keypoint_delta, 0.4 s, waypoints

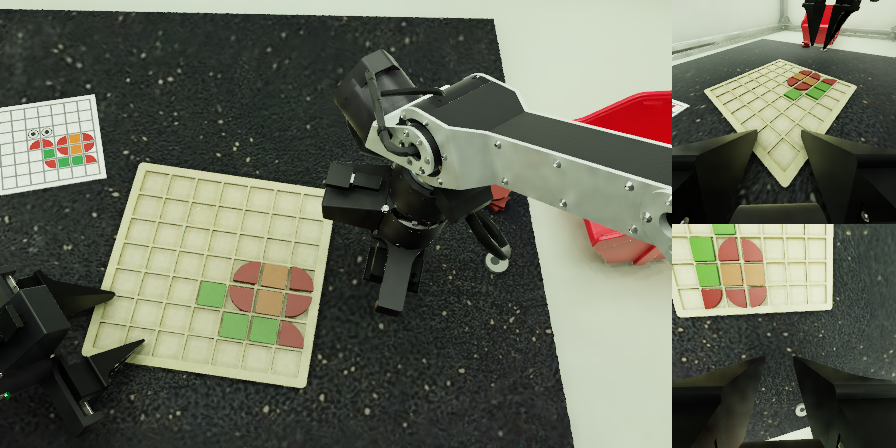R 115 641 287, -2 100 5, 22 -5 97, 35. L -142 676 223, 64 58 51, 59 5 -80, 53. Camera 691, 9 89 44, 100 -10 0

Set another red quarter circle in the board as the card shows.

R606496590496499491511502496 L494512489488517493490523484
